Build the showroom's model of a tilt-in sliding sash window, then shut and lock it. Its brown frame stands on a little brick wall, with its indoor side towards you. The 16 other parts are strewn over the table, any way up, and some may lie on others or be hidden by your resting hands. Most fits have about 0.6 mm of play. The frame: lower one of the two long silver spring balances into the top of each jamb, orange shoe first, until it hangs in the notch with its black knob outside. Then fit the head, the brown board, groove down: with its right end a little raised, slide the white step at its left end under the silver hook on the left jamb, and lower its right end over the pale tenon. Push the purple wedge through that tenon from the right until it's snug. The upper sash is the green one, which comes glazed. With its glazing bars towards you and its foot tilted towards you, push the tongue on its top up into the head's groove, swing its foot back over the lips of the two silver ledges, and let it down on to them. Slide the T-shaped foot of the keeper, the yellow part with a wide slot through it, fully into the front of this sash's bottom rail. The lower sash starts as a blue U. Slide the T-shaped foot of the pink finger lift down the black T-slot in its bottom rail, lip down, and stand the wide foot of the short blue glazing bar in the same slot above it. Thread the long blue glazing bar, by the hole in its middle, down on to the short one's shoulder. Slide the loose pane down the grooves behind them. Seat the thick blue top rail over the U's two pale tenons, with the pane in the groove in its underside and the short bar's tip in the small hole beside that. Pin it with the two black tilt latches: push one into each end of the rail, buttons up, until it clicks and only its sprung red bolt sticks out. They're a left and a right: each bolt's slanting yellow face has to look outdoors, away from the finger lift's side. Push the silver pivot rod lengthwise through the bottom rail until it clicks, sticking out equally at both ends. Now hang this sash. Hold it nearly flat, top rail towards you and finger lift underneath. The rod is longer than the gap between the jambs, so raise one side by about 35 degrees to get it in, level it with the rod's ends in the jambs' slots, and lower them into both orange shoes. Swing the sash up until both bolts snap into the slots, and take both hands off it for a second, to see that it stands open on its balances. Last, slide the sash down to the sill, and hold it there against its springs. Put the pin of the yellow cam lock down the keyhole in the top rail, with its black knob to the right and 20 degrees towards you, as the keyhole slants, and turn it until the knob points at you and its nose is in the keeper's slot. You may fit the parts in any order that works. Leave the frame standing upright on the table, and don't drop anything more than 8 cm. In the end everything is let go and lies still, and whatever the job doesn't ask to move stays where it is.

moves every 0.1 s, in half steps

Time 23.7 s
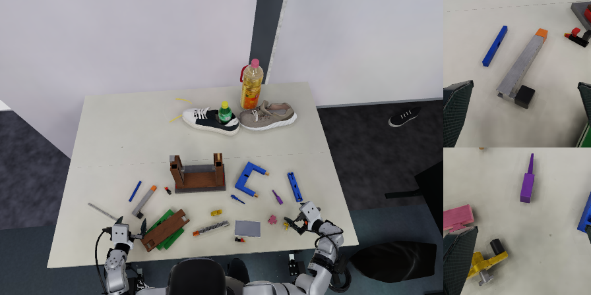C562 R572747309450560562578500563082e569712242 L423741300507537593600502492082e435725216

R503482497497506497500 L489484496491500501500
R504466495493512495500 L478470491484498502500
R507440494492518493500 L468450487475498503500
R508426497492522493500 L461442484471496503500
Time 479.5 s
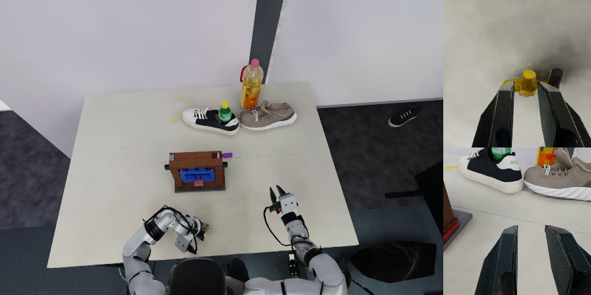C562 R550717323470517594595492532021e572679246 L487753292532594509423520560018e438712269

L500516504
L504514501
L502514501
L502516501
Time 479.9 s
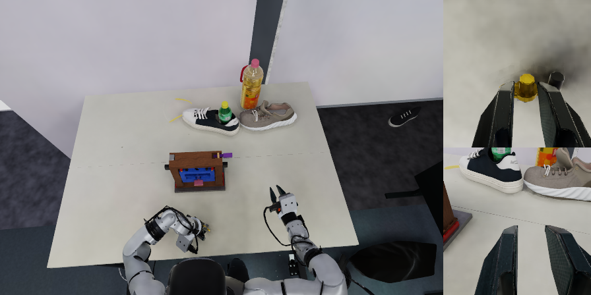C562 R550717323470517594595492532021e572679246 L488755293532594509423520560018e438712269

L500512500
L499506502
L497504501
L497504501
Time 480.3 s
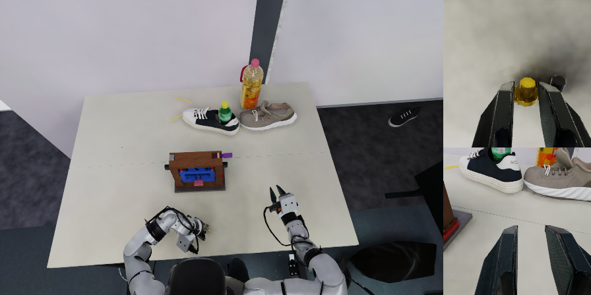C562 R550717323470517594595492532021e572679246 L488756293531595509423520560018e438713269

L497502501500500500482
L497502501500500500482
L499502502500500500490
L500502500500500500490
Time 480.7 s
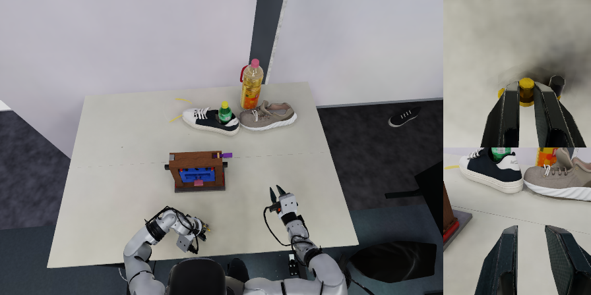C562 R550717323470517594595492532021e572679246 L488756293532594509423520561010e438713269

L500502500499500502490
L498486499
L498472499
L502454494
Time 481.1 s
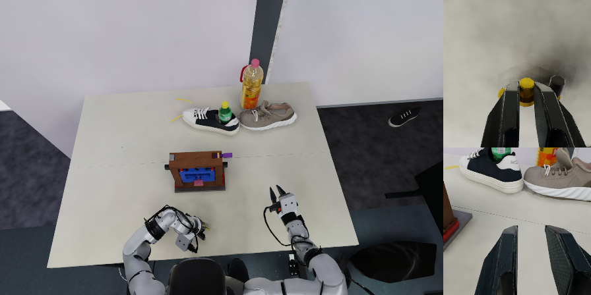C562 R550717323470517594595492532021e572679246 L487753294530595510422518560010e438711270

L507444494
L507462492
L507482492
L505496493
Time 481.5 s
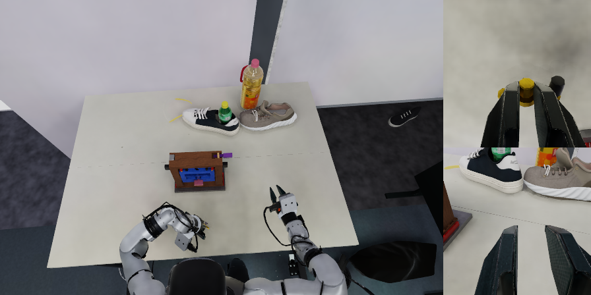C562 R550717323470517594595492532021e572679246 L487748293530595509422519560010e437707271

L503496497
L503496497
L503496497
L503496499
hold
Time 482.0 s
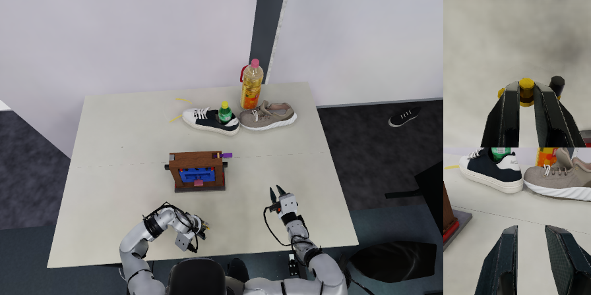C562 R550717323470517594595492532021e572680246 L488748293531595509423520560010e437707271

hold
hold
hold
R480506503503494493479 L507488492494492489490
R459510505509488484479 L517476485487486478490
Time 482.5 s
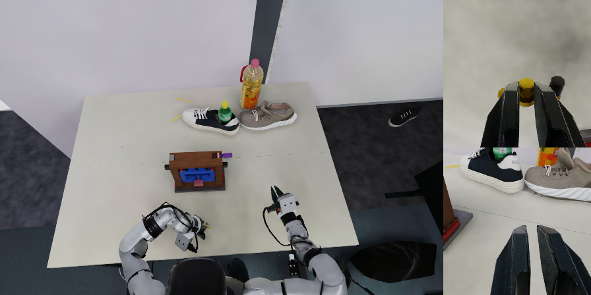C562 R548717323469517593594490533004e572681246 L488747292533594508422523558010e436707271

R437514507513482473492 L525464480482480469490
R425514509517478468500 L530458480479480466490
R419514508520476465500 L530452480476478462490
R417514508520474465500 L529450481476478462490
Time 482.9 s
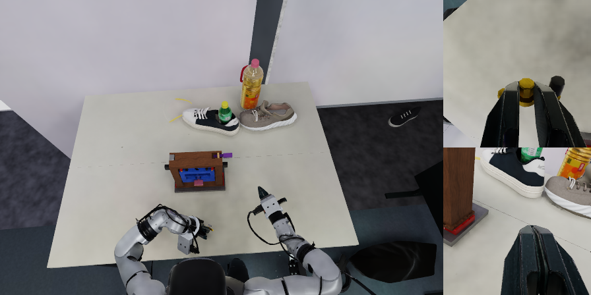C562 R536721324459515590585471543000e572687250 L492740289550587502422544544010e433708268

R419512508519474463500 L528446483476478462490
R419512508519476463500 L527442487476478464490
R419516508519476463500 L524440488476478464490
R420518507519476463500 L523438490476478464490
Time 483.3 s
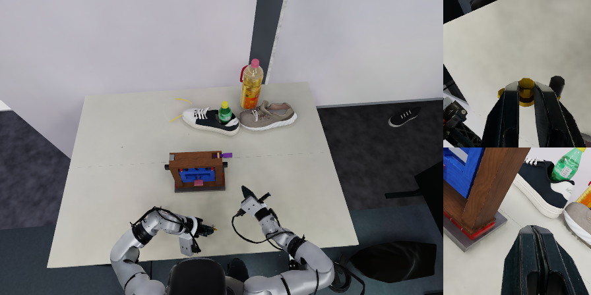C562 R521724325449515585569449551000e570693256 L496731287567575498428565526011e430708266

R422518507519476463500 L521438491476480464490
R423518508519476463500 L520436493476480464490
R423518508520476465500 L517434496474478464490
R422518507521476463500e470534537 L515434500474478464490
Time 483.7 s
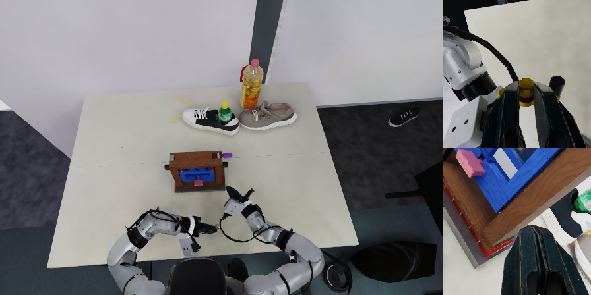C562 R507728326439518577549431554000e566699263 L499720285581559498441581507010e428708263

R422518507521476463500 L512434503473478465490
R422512512521476463500 L511434504473478465490
R423506514523476464500 L508436507473478465490
R423516510520476465500 L505436509472478467490
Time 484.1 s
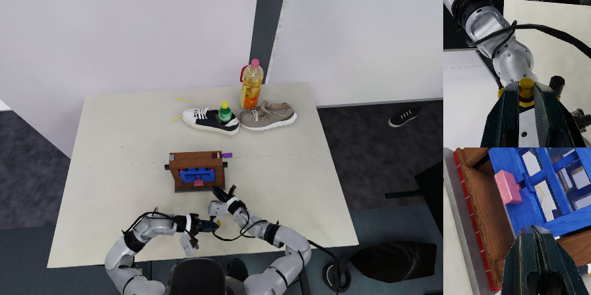C562 R493731328432523570525418552000e559703270 L501709286591542501459590487010e427709261

R430514508520478467500 L501438513473476470490
R434512508519480469500 L500440515471476469490
R452500513515486478500 L499446519471474469490
R465490518510490485500 L496448522471474469490
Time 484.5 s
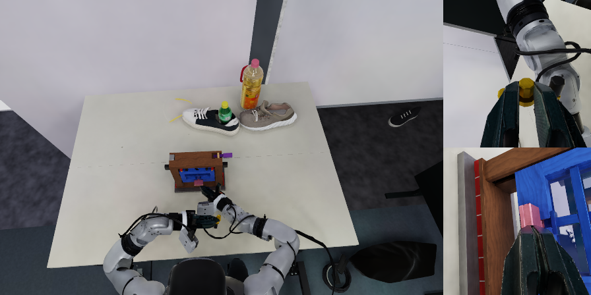C562 R483734329429530564505412546000e552703276 L502699288596525509479592466011e426709260

R480474524507496492500 L494454526473474472490
R482462527505496498500 L491456529472472474490
R486468518 L489464532471472475490
R487474510503498503500 L487468533469470475490
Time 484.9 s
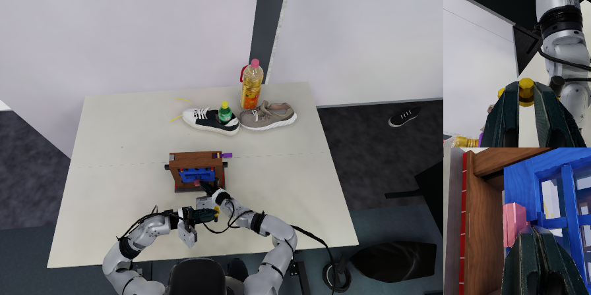C562 R482732333430532564501411545000e550702278 L501692293597513521499586450011e425709259

R486478503504498506500 L483474536470468477490
R484478502505498504500 L483478536470468477490
R486478503505498504500 L480486539471468480490
R486478503505498504500 L477492540471466482490
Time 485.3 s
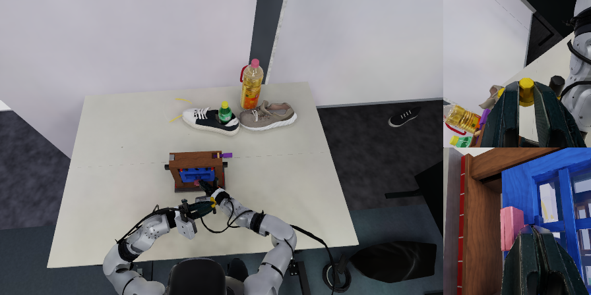C562 R481731333429531564501411545000e550702278 L498688299593506537520575437010e425710259

R490482503 L474500543472464484490
R493488501 L472504543472462484490
R496494500 L469508544473462487490
R498496499 L468512543474462490490e501496507
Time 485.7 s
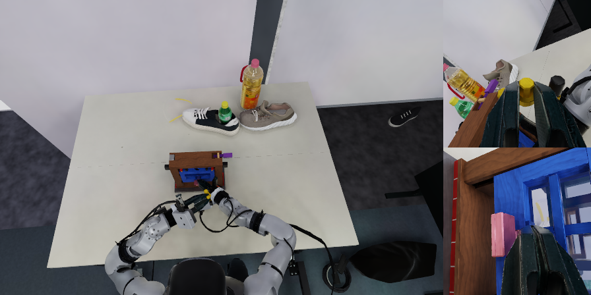C562 R481730333429529564502410544000e549702278 L494689305584506555540561432010e426710260

L464520542475460492490e502496505
L462526541475458492490
L460528540477458493490
L458530541479458494490
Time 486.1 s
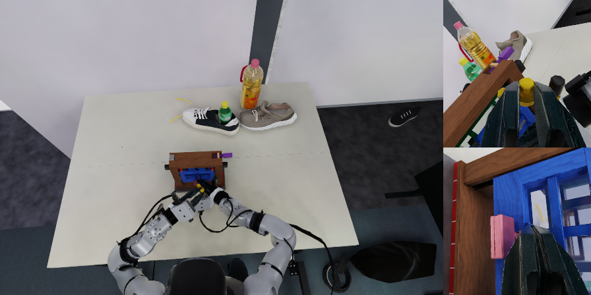C562 R480729333429529564502410544000e549701278 L489693312569512571559548435010e428711262

L453532542479456494490
L453532542480456492490
L457534543478456489490
L459536544480458485490e526516510
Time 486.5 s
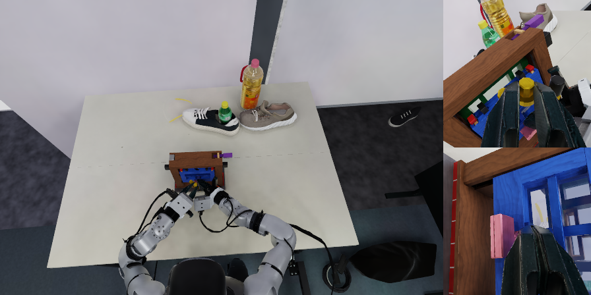C562 R480729333429529564502410544000e549701278 L483698318551518584576536446010e434714264

L466536542480460481490e523518503
L472536538480464479490
L485528526485478483490
L485528522488480487490
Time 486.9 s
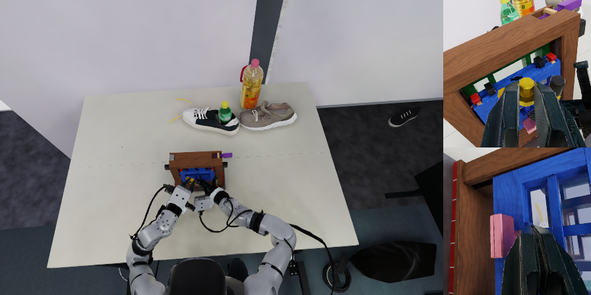C562 R480729333429529564502410544000e549701278 L480703323538522590588522457010e438717265

L483526521489482485490
L485524520490482483490e509514493
L484516519494484487490
L492516514496488490490
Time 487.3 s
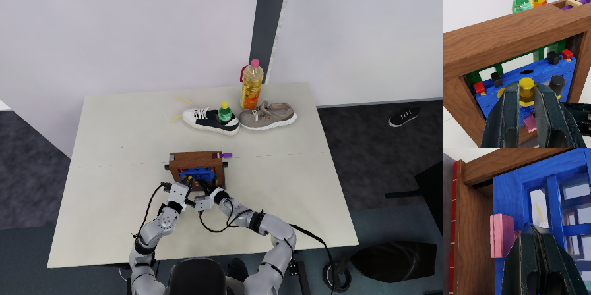C562 R480729333429529564502410544000e549701278 L478706327532524592593512464010e440719264

L496518511494490489490
L496518511494490489490
L491516511495488491490
L490510509498490495490
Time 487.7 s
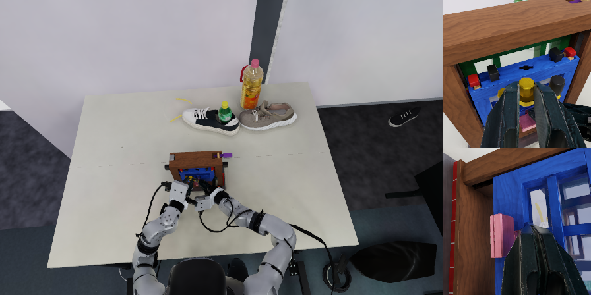C562 R480729333429529564502410544000e549701278 L478709328531525592594505467010e442721264

L491504507501492498490
L492502503
L495502502
L495504502
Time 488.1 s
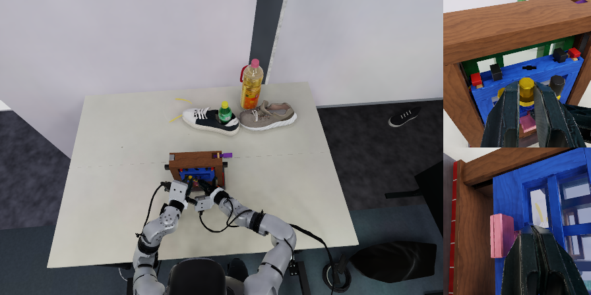C562 R480729333429529564502410544000e549701278 L477709328529525592595504469010e442721263

L495502502
hold
hold
hold
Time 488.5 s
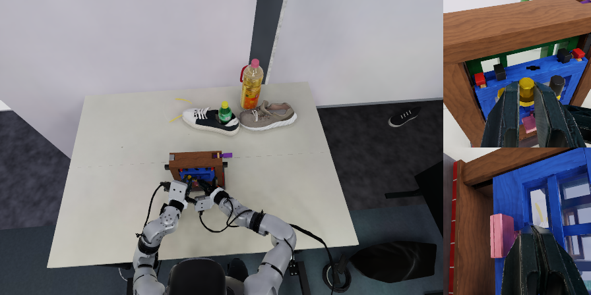C562 R480729333429529564502410544000e549702278 L477709329528525593595504470010e442721263

hold
R499510502503498503500
R499522502506498507500
R499528502506500507500
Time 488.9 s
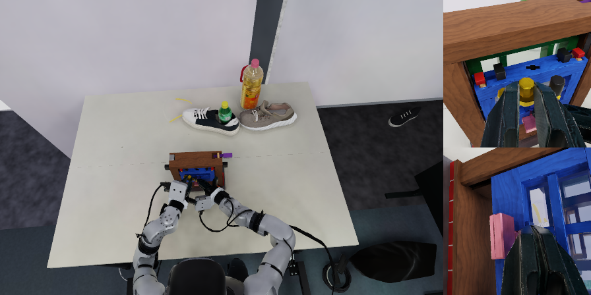C562 R480731334428525565505409542000e549703278 L477709329528525593595504470010e442722263

R499530497505498504500
R499530497
R499534497
R500540496
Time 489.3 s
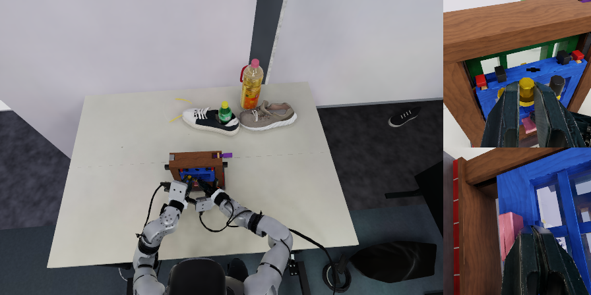C562 R480733334427522565508408539000e548706277 L477709328528525593595504470010e442722263

R502546494
R502538494
R502536494
R500532494
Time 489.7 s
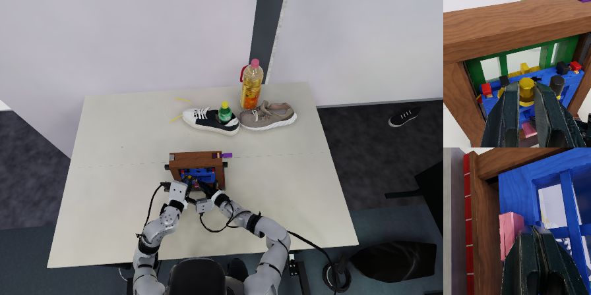C562 R480738334427521565508408539000e546708277 L477709328528525593595504470010e442722263

R500536494
R500532494
R500530494
R501528492
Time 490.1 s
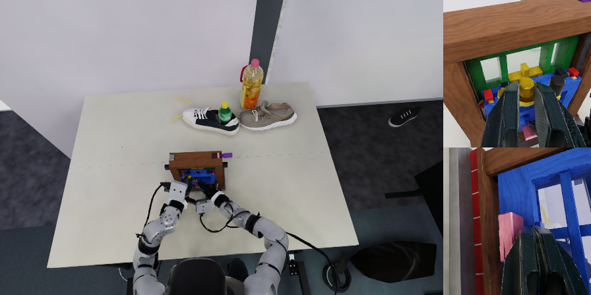C562 R480740334427521565508408539000e545709277 L477709328528525593595504470010e442722263

R501530492
R501532492
R501528492
R501524492
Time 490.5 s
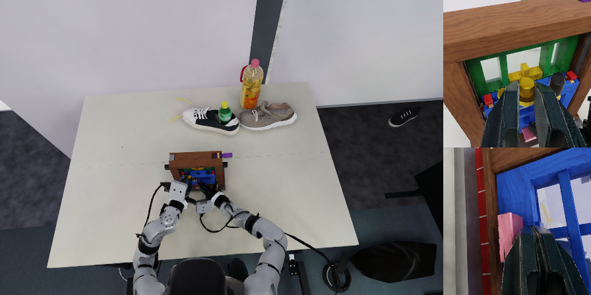C562 R480742335427521565508408539000e544710277 L477709328528525593595504470010e442722263

R502520490
R502520490
R502520490
R501520492
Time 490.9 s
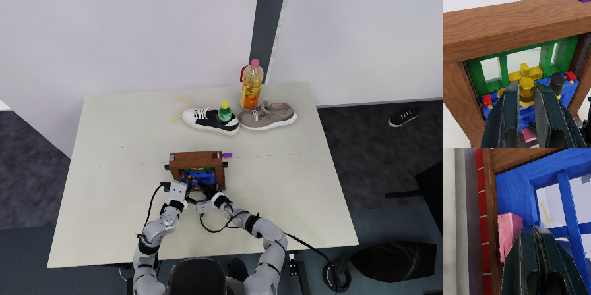C562 R480742334427521565508408538000e544710277 L477709328528525593595504470010e442722263

R501518492
R502516494
R502514494
R502514494
R502512494
R501512496
R501510496
R501510496
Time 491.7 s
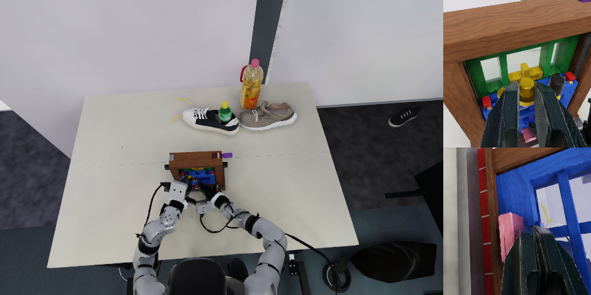C562 R480742334427520565508408538000e544710277 L477709328528525593595504470010e442722263

R501508496
R501508496
R501508496
R501508496
R501510496
R501510496
R501508496
R501508496
R501510496 L508510512
